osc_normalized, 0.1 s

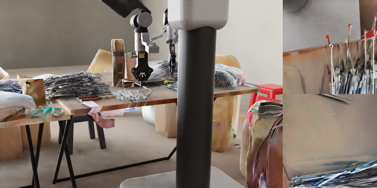R 324 -65 89, -40 13 -91, 86 -27 -42, 39. L 238 113 51, 0 -1 -100, 5 100 -1, 1. Camera -1027 579 284, 92 -34 -20, -34 -94 -1

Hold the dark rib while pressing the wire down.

[-0.001, -0.012, 0.009, 0.000, 0.000, 0.000, -0.14, -0.002, 0.033, -0.027, 0.000, 0.000, 0.000, 1.00]
